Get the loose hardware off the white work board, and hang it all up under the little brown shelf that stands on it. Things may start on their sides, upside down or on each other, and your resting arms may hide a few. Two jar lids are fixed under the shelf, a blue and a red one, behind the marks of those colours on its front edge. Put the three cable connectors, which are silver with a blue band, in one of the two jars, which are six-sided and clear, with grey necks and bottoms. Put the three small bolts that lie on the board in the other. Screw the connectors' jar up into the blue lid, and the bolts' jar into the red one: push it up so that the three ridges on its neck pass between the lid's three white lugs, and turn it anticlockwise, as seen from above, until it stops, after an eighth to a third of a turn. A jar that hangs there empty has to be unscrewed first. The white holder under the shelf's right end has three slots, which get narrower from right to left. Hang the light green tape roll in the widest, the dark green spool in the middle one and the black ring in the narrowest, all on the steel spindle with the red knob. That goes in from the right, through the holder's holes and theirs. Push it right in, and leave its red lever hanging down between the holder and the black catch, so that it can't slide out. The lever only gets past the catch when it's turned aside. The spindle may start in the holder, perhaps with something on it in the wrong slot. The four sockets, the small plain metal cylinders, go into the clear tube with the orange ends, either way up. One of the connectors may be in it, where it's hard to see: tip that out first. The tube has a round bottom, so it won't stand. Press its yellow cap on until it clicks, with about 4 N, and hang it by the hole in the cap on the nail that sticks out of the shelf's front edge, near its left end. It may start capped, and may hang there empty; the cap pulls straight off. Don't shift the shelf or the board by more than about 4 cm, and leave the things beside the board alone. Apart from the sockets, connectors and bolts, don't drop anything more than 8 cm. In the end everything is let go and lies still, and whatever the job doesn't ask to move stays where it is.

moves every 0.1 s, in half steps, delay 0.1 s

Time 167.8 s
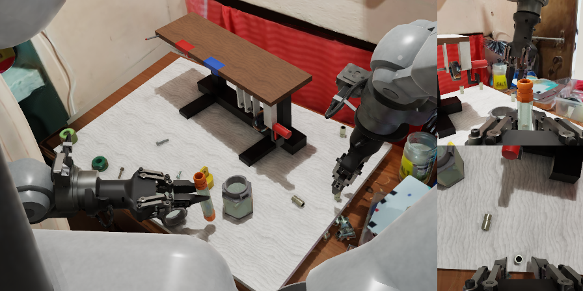C544 R534670390479596517560499580032e571537311 L479654380598519508508499400020e332592350

R498528498
R496518499
R496506499e493498509
R498500502500500500492e493494505
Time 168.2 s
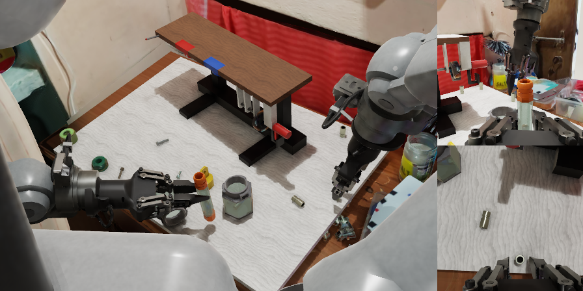C544 R533674390479596517560499580029e569537314 L479654380598519508508499400020e332592350

R502500500500500500492
R502500500500500500484
R502500500500500500486
R500500500500500500488
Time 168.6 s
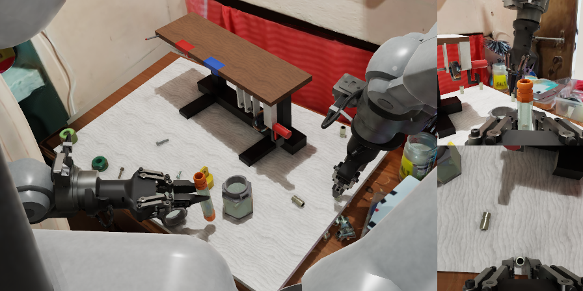C544 R533674390479596517559499580012e569537315 L479654380598519508508499400020e332592350

R500500500500500500495
R502500500500500500495
R502500500500500500495
R500456500
